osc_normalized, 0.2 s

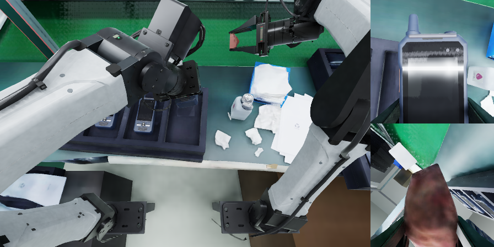R 459 -147 188, 25 87 -43, -76 -10 -64, 42. L 311 -6 178, 47 -29 -84, 1 -94 33, 54. Camera 47 -3 546, 40 -1 -92, 0 -100 1

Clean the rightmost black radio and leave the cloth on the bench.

[-0.002, 0.068, -0.005, 0.001, 0.012, -0.005, 1.00, 0.103, -0.020, 0.058, -0.367, 0.052, 0.089, 0.73]
